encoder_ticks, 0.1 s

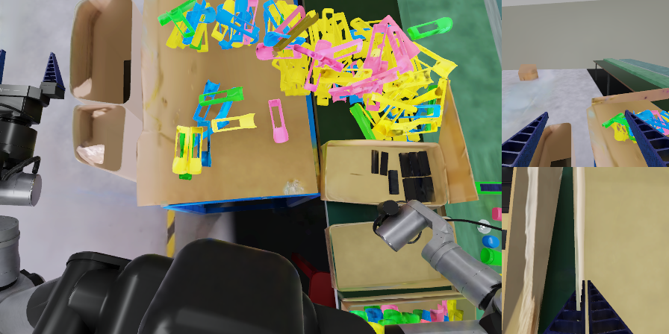R joints -57 -90 89 -110 -58 53 36, 271 -464 59, 10 -32 -94, -96 -29 0, 6. L joints 24 50 48 -130 43 27 66, 416 506 483, 99 15 7, 15 -99 -1, 103. Camera 177 -28 1015, 19 4 -98, 21 -98 0
1404,1025,3060,797,1394,2646,2461,6,2324,2614,2589,568,2541,2352,2798,103

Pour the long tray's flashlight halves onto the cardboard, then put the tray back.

1407,1026,3061,798,1398,2642,2464,28,2324,2614,2589,568,2541,2352,2798,103
